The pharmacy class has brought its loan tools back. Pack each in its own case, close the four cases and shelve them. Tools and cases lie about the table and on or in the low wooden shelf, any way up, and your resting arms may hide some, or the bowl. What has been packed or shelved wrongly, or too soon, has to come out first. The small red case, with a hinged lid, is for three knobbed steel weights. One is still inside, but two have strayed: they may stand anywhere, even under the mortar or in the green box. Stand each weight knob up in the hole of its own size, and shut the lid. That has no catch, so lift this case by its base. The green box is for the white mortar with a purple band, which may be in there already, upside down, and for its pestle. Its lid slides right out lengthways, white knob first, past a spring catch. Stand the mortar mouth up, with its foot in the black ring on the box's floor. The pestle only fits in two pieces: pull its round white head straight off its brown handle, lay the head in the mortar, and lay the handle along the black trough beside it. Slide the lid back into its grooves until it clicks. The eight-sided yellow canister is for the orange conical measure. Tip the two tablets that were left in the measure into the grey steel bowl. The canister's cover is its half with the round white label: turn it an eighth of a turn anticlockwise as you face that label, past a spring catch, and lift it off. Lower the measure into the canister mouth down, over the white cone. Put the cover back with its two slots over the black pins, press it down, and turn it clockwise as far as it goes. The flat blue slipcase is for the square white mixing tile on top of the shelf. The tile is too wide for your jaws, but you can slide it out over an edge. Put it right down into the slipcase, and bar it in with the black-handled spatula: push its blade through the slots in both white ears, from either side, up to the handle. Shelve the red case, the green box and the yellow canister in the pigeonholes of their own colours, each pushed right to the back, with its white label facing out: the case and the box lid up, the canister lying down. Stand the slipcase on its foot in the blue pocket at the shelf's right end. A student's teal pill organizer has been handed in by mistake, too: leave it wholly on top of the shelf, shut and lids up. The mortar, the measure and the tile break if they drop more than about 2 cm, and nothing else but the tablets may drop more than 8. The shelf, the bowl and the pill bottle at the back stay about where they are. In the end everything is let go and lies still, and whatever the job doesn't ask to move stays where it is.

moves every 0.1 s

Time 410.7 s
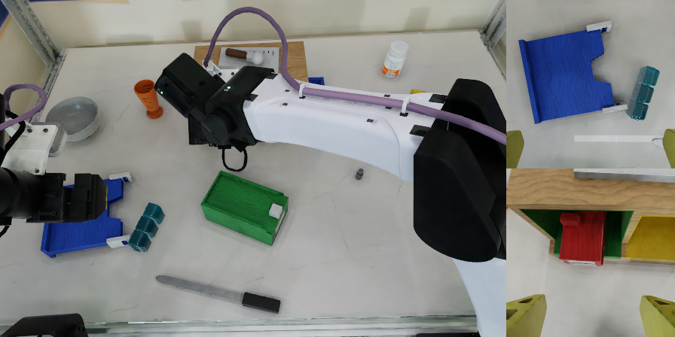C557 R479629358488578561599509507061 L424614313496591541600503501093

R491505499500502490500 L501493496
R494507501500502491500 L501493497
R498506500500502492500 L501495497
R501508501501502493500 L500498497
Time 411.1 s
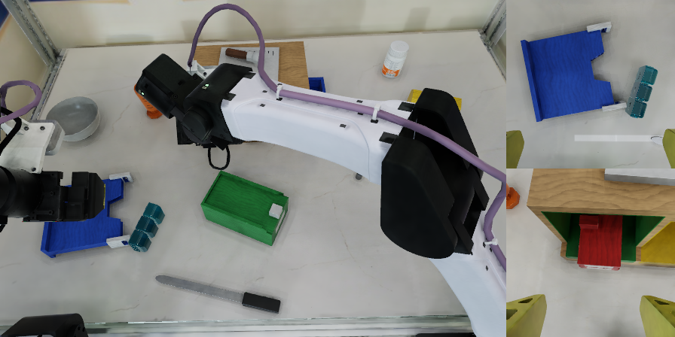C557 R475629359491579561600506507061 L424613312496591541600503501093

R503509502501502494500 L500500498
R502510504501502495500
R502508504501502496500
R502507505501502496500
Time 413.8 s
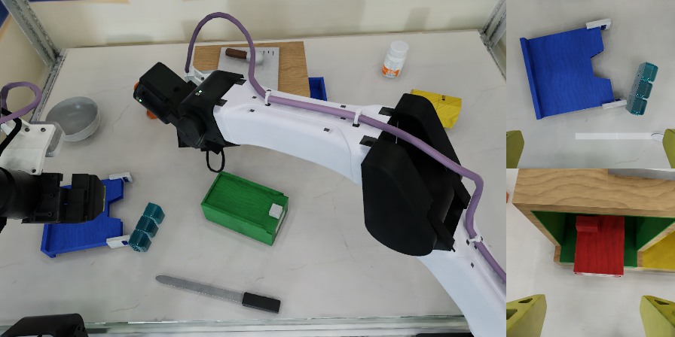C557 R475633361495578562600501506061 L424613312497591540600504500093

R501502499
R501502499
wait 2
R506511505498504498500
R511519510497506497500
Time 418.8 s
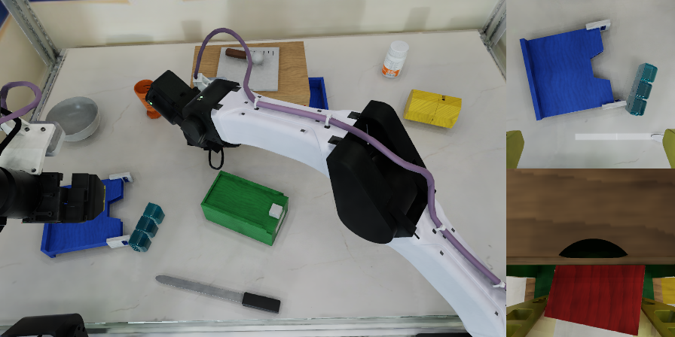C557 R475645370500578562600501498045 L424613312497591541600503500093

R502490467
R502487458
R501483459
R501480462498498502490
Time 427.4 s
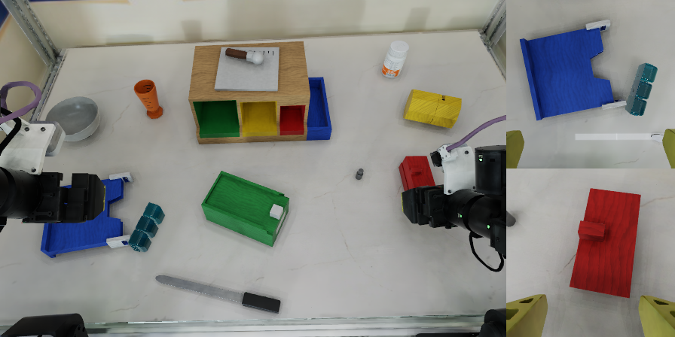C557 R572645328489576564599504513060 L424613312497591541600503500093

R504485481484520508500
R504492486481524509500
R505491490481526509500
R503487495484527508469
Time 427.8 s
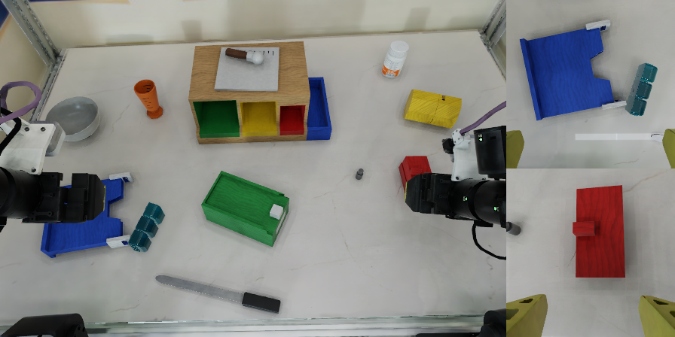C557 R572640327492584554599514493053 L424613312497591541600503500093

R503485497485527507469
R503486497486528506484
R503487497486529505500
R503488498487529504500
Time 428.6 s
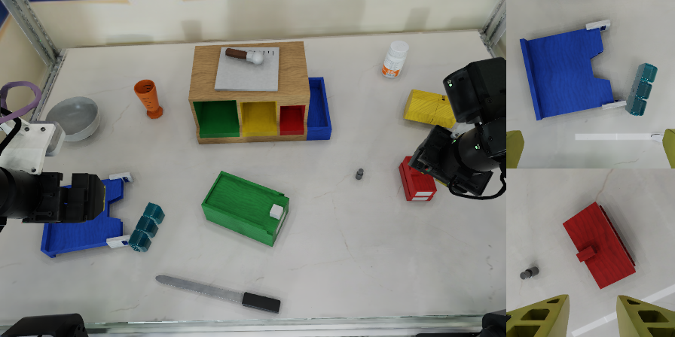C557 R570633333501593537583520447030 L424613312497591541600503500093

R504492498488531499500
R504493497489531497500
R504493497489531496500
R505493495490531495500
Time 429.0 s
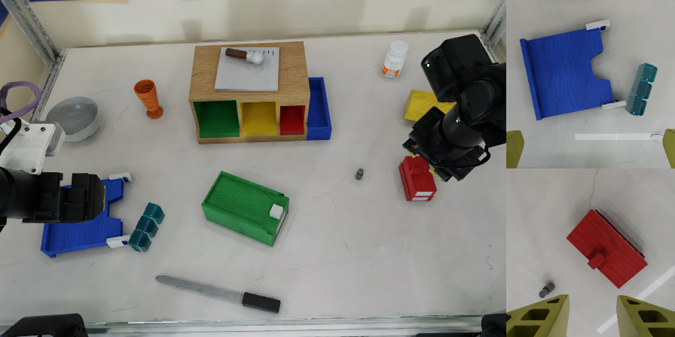C557 R568631337507596527563517424030 L424613312497591541600503500093

R506494495490531494500
R507494494491531492500
R507495493491531491500
R508495492491531490500
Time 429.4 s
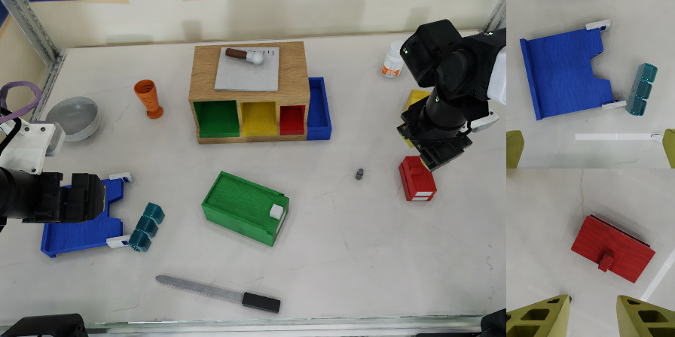C557 R567631341513597519543512410030 L424613312497591541600503500093

R509495490491531489500
R509495488492530488500
R509494486493529487500
R510497485493526486500
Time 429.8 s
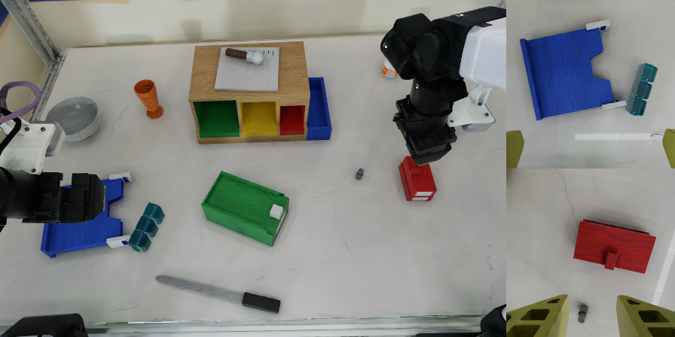C557 R566631343521597511517507402030 L424613312497591541600503500093

R511499485493523486500
R512502485493516488500
R513503484494510489500
R512502485495505491500
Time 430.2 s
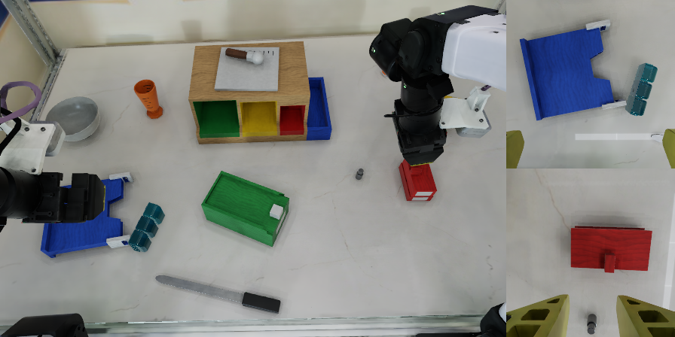C557 R567633343526596505500505400030 L424613312497591541600503500093

R511501485494503491500
R511504484494502491500
R512507484494502491500
R512510484493501491500
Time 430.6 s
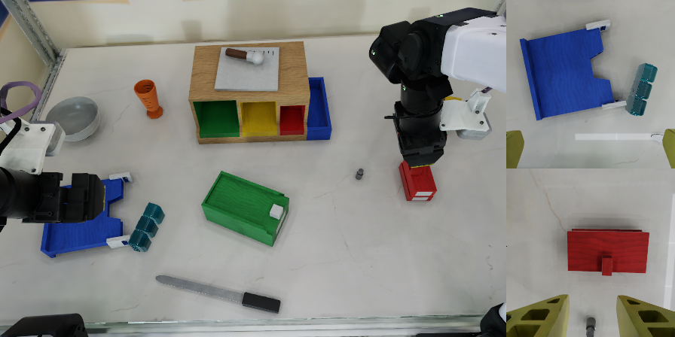C557 R567633343527596504499504400030 L424613312497591541600503500093

R511507486494501492500
R510505488495501492500
R510502488496501493500
R510501488496501493500
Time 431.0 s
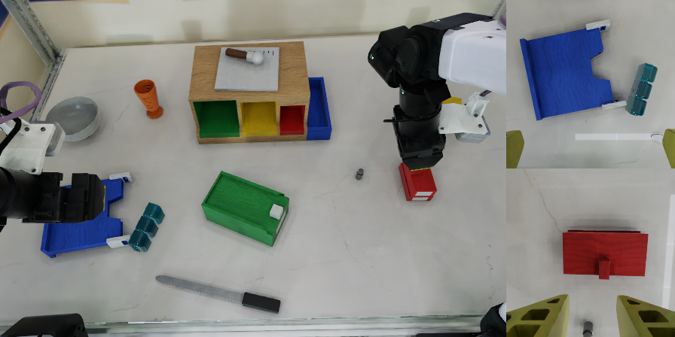C557 R567635342528596503499503400030 L424613312497591541600503500093

R510501488496501492500
R510500489496501493500
R509500489496501493500
R506500489495500495500
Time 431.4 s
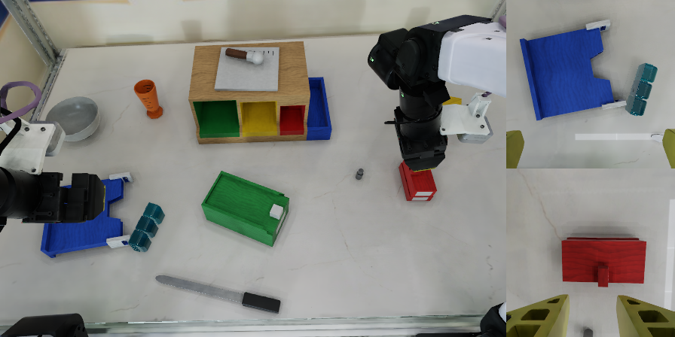C557 R569635342531595503498503400030 L424613312497591541600503500093

R504500490495500496500
R502500491496500498500
R501500494
R500500497
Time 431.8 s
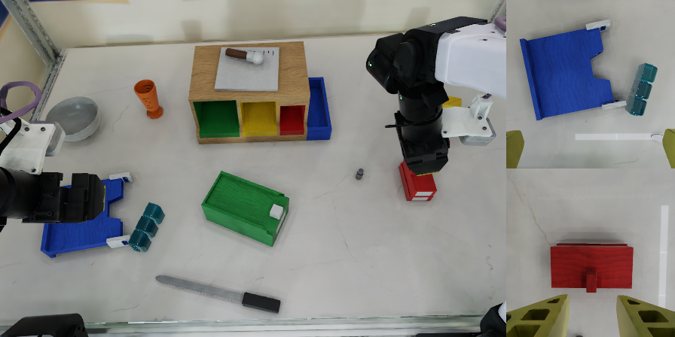C557 R570635340534594499498500400030 L424613312497591541600503500093

hold
hold
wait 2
R501507502500500503500
R502513503499500504500
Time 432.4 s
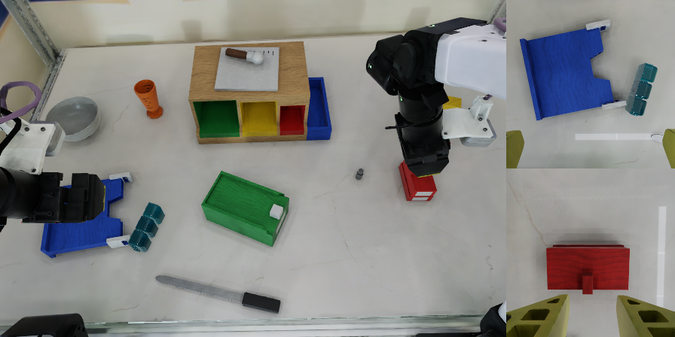C557 R570636338534594497498498400030 L424613312497591541600503500093

R502517505499500506500
R500514509501499507500
R499514511503500506500
R497512512504499505500
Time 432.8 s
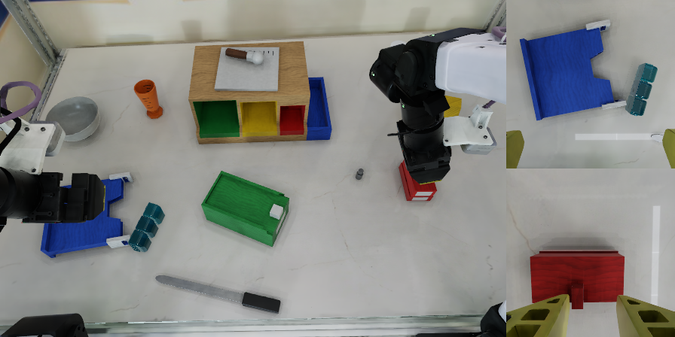C557 R572639337533594495497495400030 L424613312497591541600503500093

R497512512504499504500
R497511512504499504500
R497511511504500503500
R497512510504500502500
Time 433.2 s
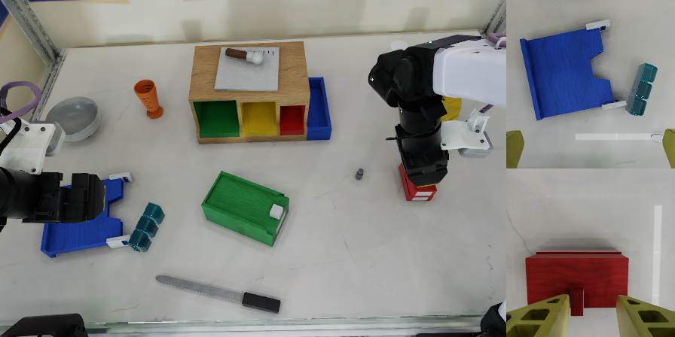C557 R572642337533594495498496400030 L424613312497591541600503500093

R497511510505500502500
R497511510504500502500
R498511510504500502500
R498511510504500502500
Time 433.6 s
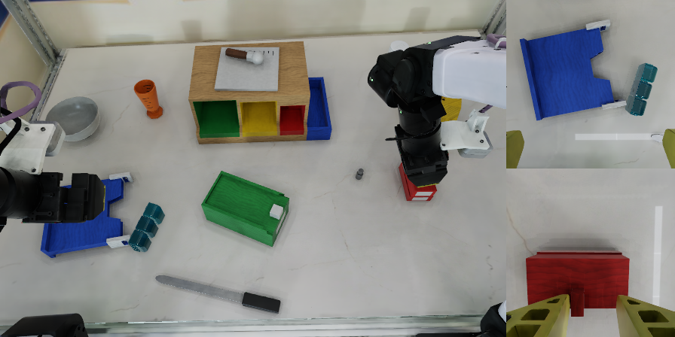C557 R572642337534594496498496400030 L424613312497591541600503500093

R498511510504501502500
R498511510504501502500
R498511510504501502500
R498511510504501502500
R498511510504501502500
R498511510504501502471
R498511510504501502471
R498510505501501503488
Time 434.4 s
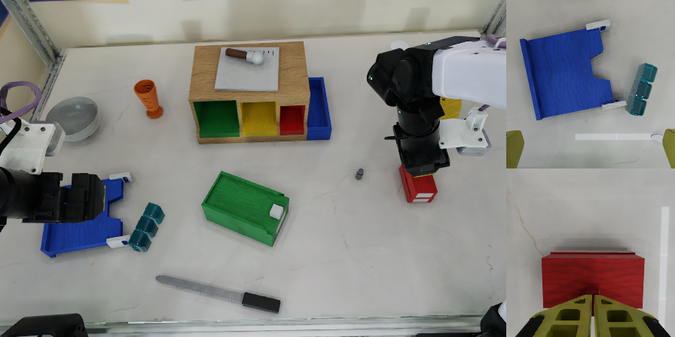C557 R572642339534594499498499400000 L424613312497591541600503500093

R498511503500501503500
R498511503500501503500
R498511503500501503500
R498510503500501503500
R497510503500501503500
R497510503500500503500
R498511503500501503500
R498511503500501503500
R498511503500501503500
R498510503500501503500
R498510503500501503500
R497510503500501503526
R497510503500500503526
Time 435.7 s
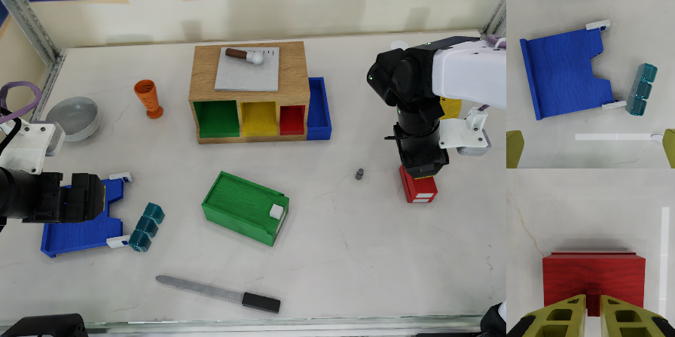C557 R572642339535594498498499400016 L424613312497591541600503500093

R497511503500501503518
R497507505502501504500
R496503508503500504500
R497500507503500503500
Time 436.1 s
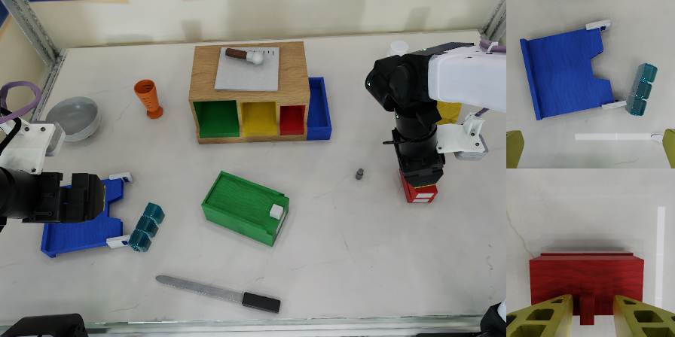C557 R571645338534594496498497400025 L424613312497591541600503500093

R492486506504501503500
R487472506505501503500
R487465505505501503500
R490460502504500501500
R498467495500500499500
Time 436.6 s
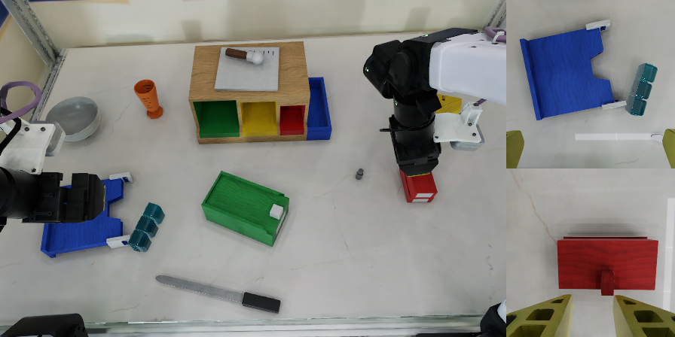C557 R568640342531595501497502400025 L424613312497591541600503500093

R505474492497500498500
R506479491497500498500
R505482491
R504484492
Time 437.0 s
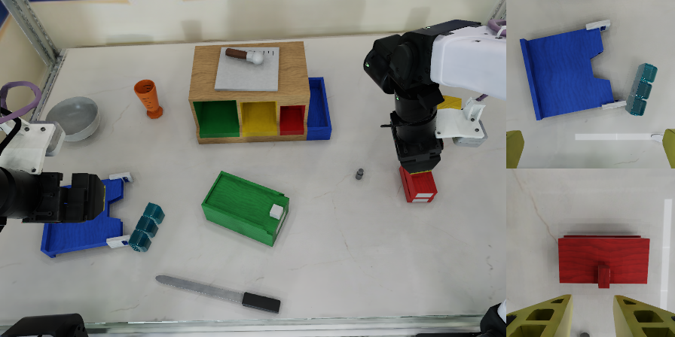C557 R568638341531595500497500400025 L424613312497591541600503500093

R504484494
R504484494
R504486495
R503489495
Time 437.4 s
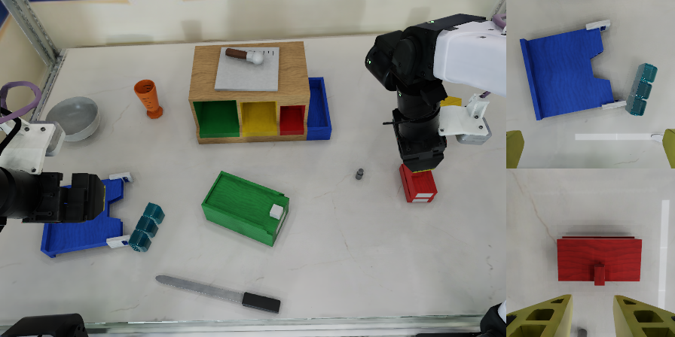C557 R569635340531595499497500400025 L424613312497591541600503500093

R503493496
R502497498
hold
hold
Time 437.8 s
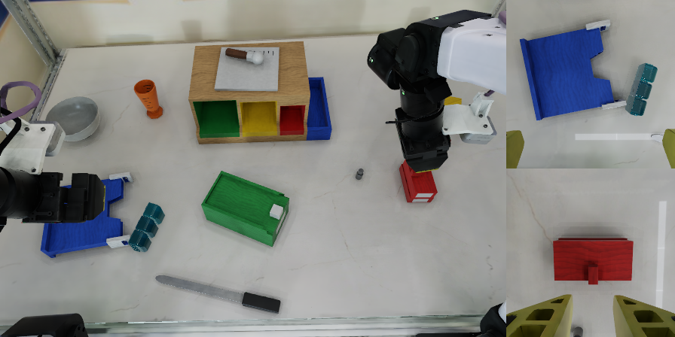C557 R569634339531595498497499400025 L424613312497591541600503500093

R501500502
R501500502
R501500502
hold
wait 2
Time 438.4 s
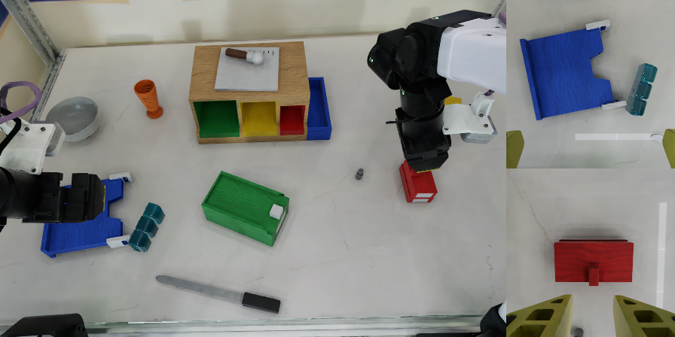C557 R569634339532595498497499400025 L424613312497591541600503500093

hold
R504493500500499501500
R507485500499499502500
R508487500
R506493498499500502500
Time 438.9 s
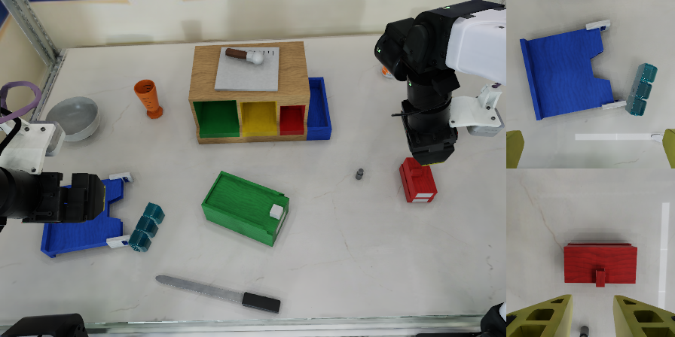C557 R571631341531595500498501400025 L424613312497591541600503500093

R502503495
R499509494
R499511494
R497513494
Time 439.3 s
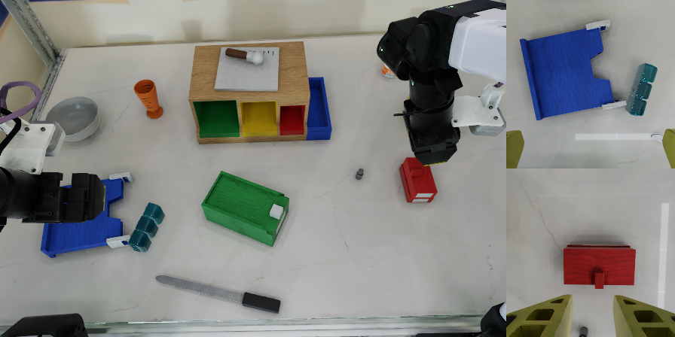C557 R571631341532595499498500400025 L424613312497591541600503500093

R496515494
R494515496500501502500
R495514497
R495511499
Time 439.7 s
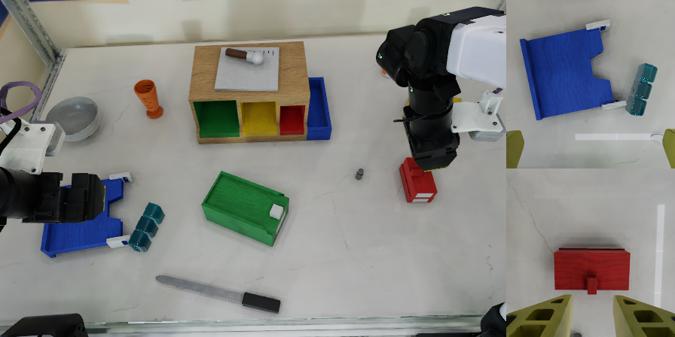C557 R572633339532595497498498400025 L424613312497591541600503500093

R494508500
R494507500
R495507500
R495507500
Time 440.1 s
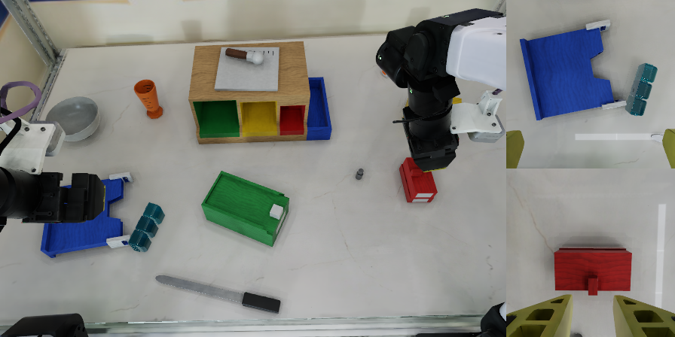C557 R572633339532595498498499400025 L424613312497591541600503500093

R495506500
R495504500
R495502500
R497501500
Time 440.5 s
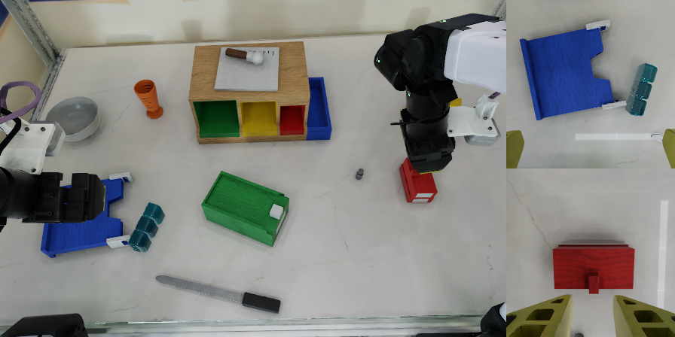C557 R571635339530595499497500400025 L424613312497591541600503500093

hold
hold
hold
hold
R501507500
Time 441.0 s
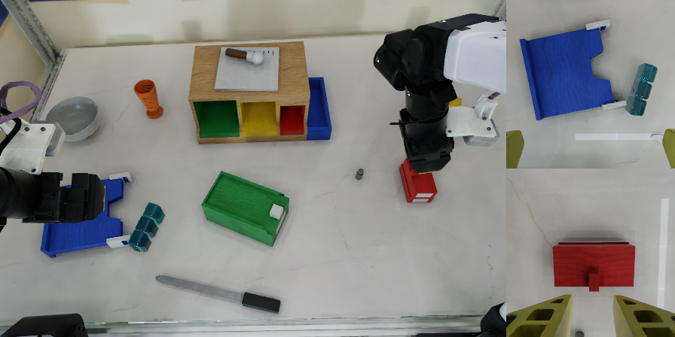C557 R570635339530595499497500400025 L424613312497591541600503500093

R501514500500499501500
R501517501
R501516503
R501513505
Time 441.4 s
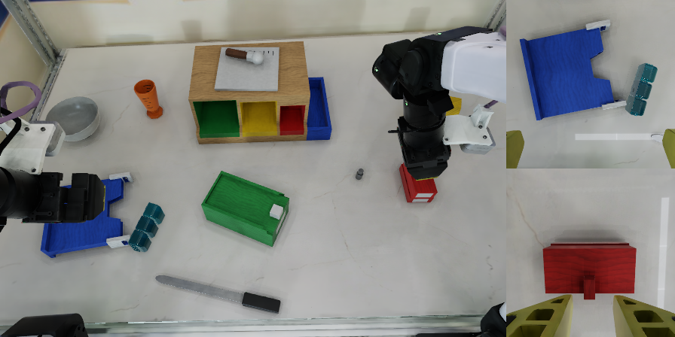C557 R570639339529596499496500400025 L424613312497591541600503500093

R502513504
R502512503
R502512502
R503513501
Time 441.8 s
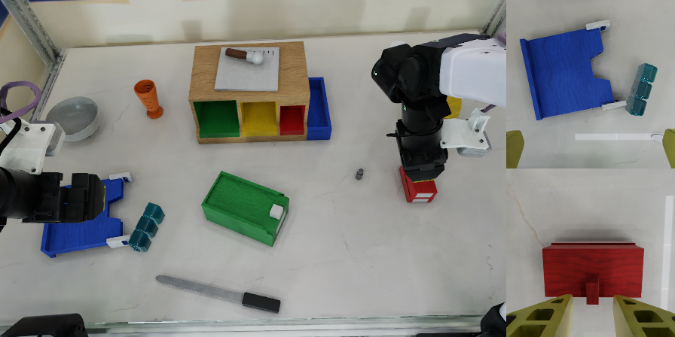C557 R570641339529596500496501400025 L424613312497591541600503500093

R503514500
R503511501
R503508502
R503507502
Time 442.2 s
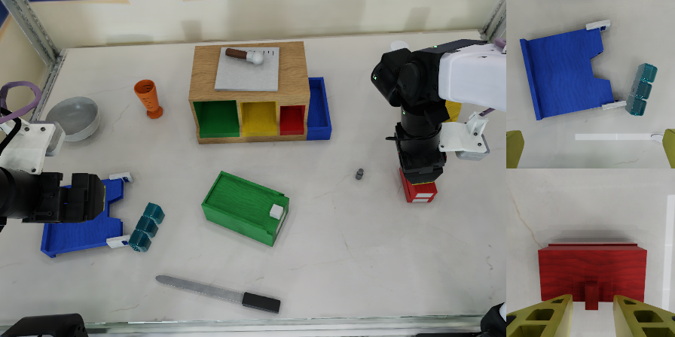C557 R570643339528596501496502400025 L424613312497591541600503500093

R503507501497499499500
R503507500497499499500
R503507500497499499500
R503507500497499499500
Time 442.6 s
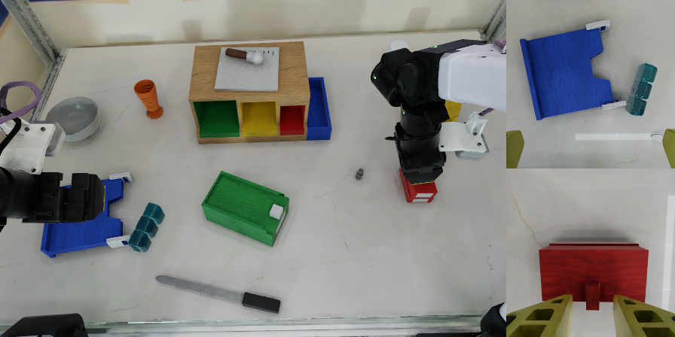C557 R570643339528596501497502400025 L424613312497591541600503500093

R503506500497499499500
R502504500
hold
hold
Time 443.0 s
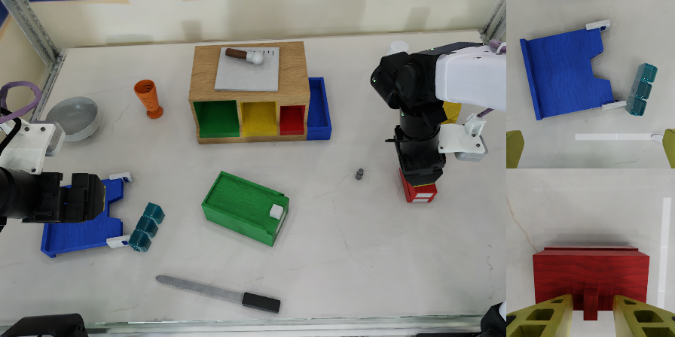C557 R571645339529596498498499400025 L424613312497591541600503500093

hold
R500499501500500500475
R500499501501500500475
R500499501501500500491
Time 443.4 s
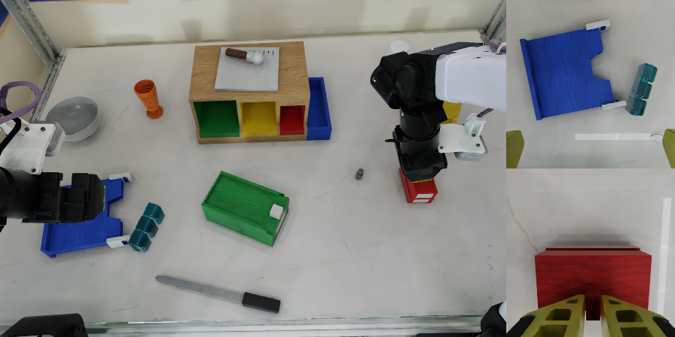C557 R571645339529596499498499400009 L424613312497591541600503500093

R500499501500500500492
R500499501500500500492
R500499501500500500492
hold
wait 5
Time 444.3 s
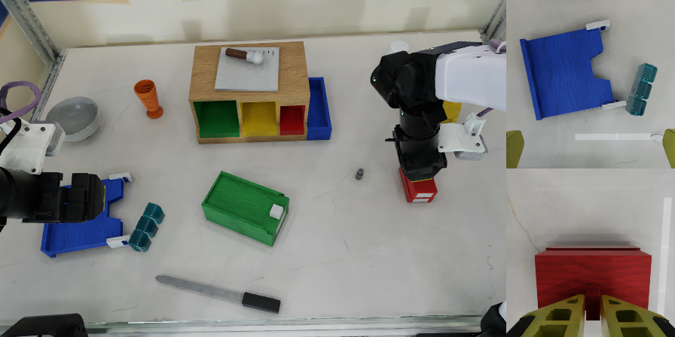C557 R571645339529596499498499400009 L424613312497591541600503500093

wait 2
R501495500501499506492
R501489500501498512492
R502487500502497519492
R502485499502497523492
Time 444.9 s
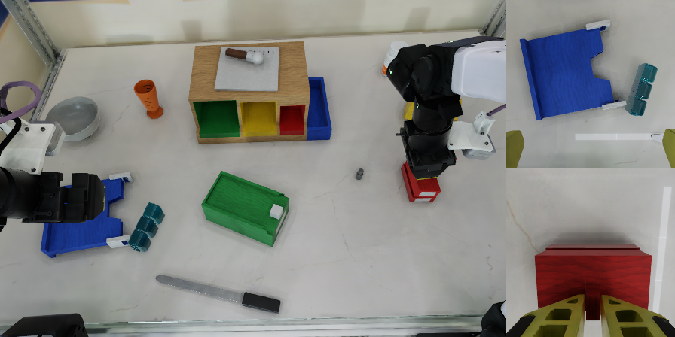C557 R573643340519598497497498400009 L424613312497591541600503500093

R500486499503497526492
R498489498503496527492
R496493497502496528492
R495496496502495528492
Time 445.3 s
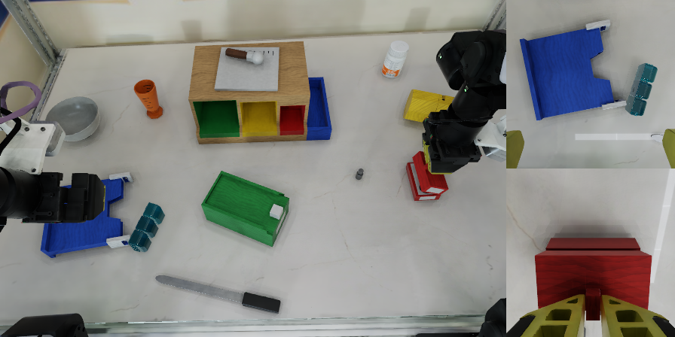C557 R576641340498600497496497400009 L424613312497591541600503500093

R495495496503495528492
R494495496503495528492
R494495496503496529492
R493496495502496529492
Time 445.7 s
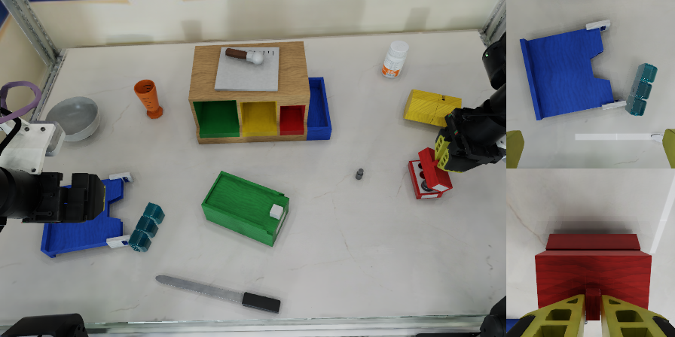C557 R580640341471596501497500400009 L424613312497591541600503500093

R493498493501496530492
R492499493500496530492
R491497493500496531492
R491496495501496531492
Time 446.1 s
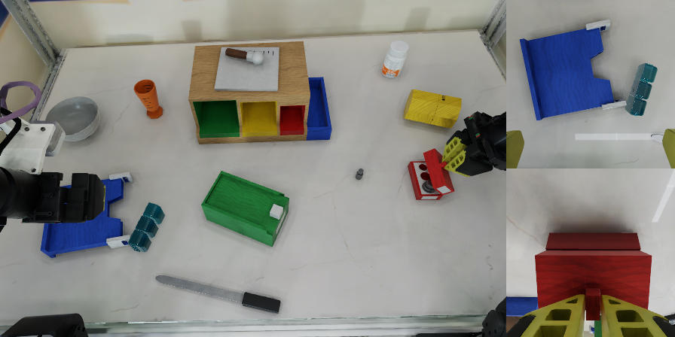C557 R583641340448586502497500400009 L424613312497591541600503500093

R491498495500497528492
R490500495500498526492
R489500495500498521492
R489501495500498518492
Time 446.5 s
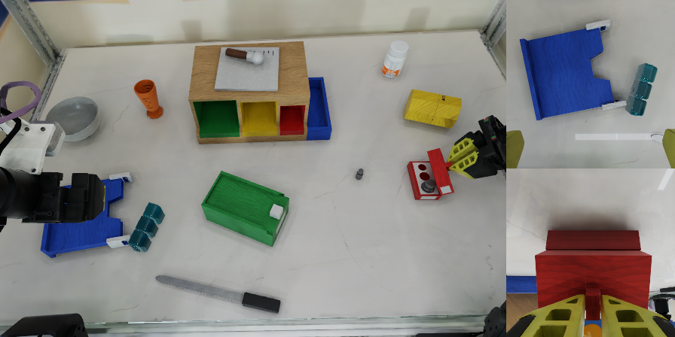C557 R584642340432573503497501400009 L424613312497591541600503500093

R490502495499498514492
R491502496498499512492
R491502496498499509492
R492502496498500507492
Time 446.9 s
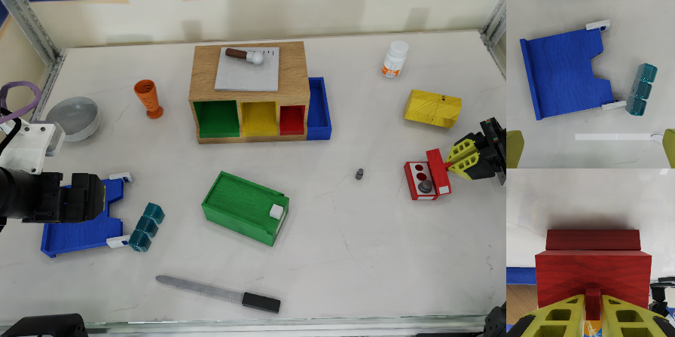C557 R583642340426567502498500400009 L424613312497591541600503500093

R492502496499500505516
R492502496499500505516
R492502496498500505513
R493500496498500505500
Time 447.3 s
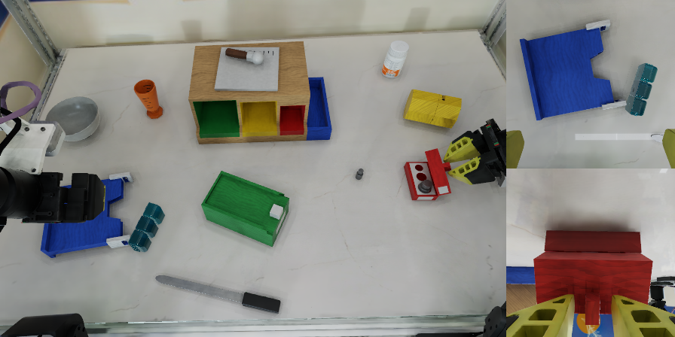C557 R583643340425566502498501400023 L424613312497591541600503500093

R493499496498501504500
R495498496498501503500
R504494494497500500500
R513489493496498498500
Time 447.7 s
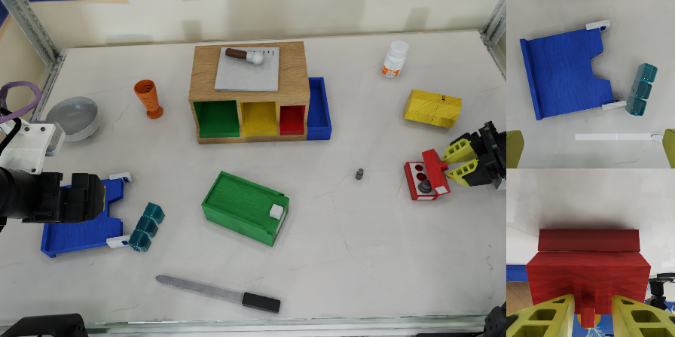C557 R582642339423564501498499400023 L424613312497591541600503500093

R513480494494497494500
R513474496493497490500
R504480496490495485495
R497486495488495481495
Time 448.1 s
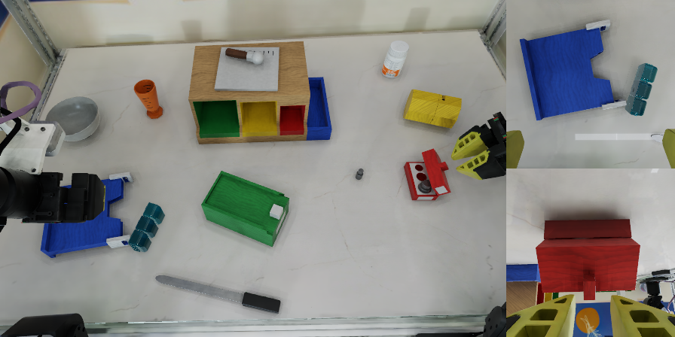C557 R584639339427569496501494400021 L424613312497591541600503500093

R490489496488494478500
R490488497490495475500
R494487499494497472500
R497488500496498470500
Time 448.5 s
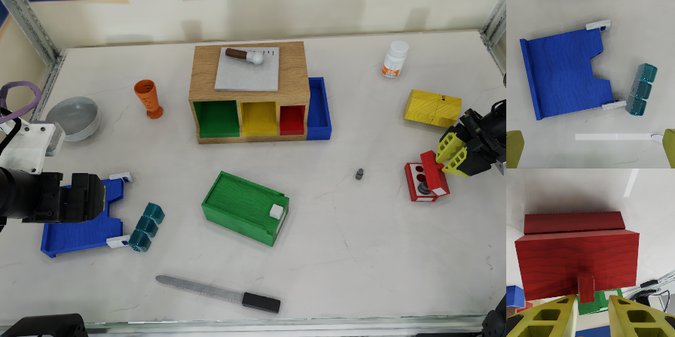C557 R578639338442579481508482402019 L424613312497591541600503500093

R498489502499499468500
R499491505502500467500
R501492509506502467500
R502493512510504467500
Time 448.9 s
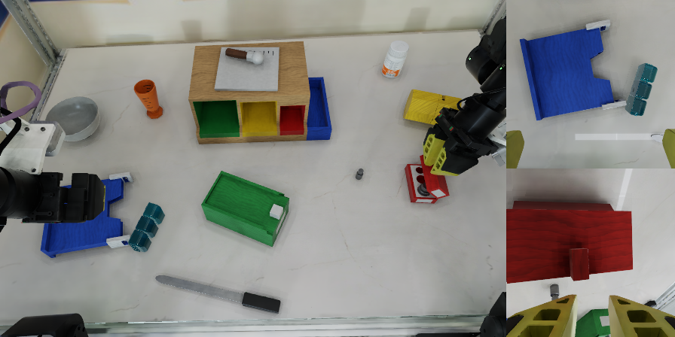C557 R573638336464590475508476403019 L424613312497591541600503500093

R502494512513505467500
R502495512515506468500
R501494515519507470500
R501494518522508471500
